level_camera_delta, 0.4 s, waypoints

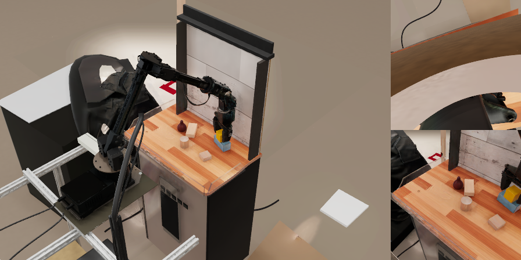R 83 924 1115, 0 100 1, 44 1 -90, 50. Camera 975, 0 63 78, 100 0 0

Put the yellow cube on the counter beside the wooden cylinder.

R500501500500500500468
